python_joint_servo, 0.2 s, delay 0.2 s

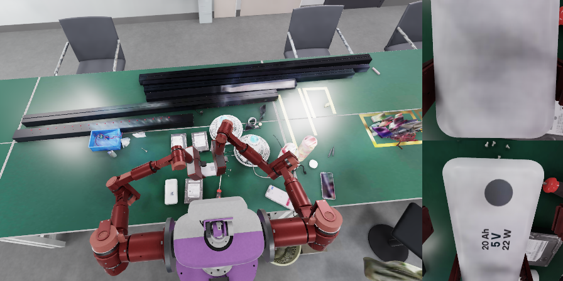R joints 160 -91 -134 -82 59 126 149, 405 -39 136, -2 7 -100, -100 -9 1, 92. L joints 29 79 -24 -103 -67 92 5, 400 42 109, 1 -35 -94, -100 -4 1, 73. Camera -98 21 1300, 50 -3 -87, -9 -100 -1
right.servo_j([2.793, -1.592, -2.336, -1.435, 1.036, 2.202, 2.607])
right.gripper.move(0.092)
left.servo_j([0.504, 1.382, -0.417, -1.803, -1.170, 1.600, 0.096])
left.gripper.move(0.073)

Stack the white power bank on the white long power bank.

right.servo_j([2.769, -1.474, -2.273, -1.588, 1.175, 2.281, 2.266])
left.servo_j([0.500, 1.352, -0.432, -1.798, -1.229, 1.608, 0.236])
left.gripper.move(0.032)
